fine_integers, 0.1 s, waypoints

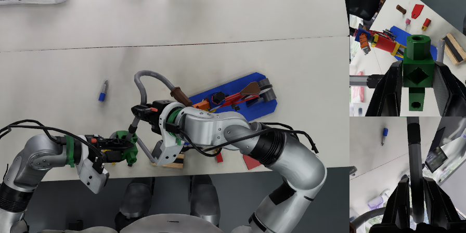R 277 77 266, 29 72 -64, -26 70 67, 12. L 194 105 222, 6 -84 -55, -65 38 -66, 26. Camera 176 -7 862, 15 2 -99, 3 -100 -1
27703,7672,26648,-1807,25399,10826,1199,19384,10501,22169,9157,-23702,13178,2594

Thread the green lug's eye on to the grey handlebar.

25582,7460,27351,-4770,25469,12506,0,18840,8677,25432,9010,-20799,14188,0
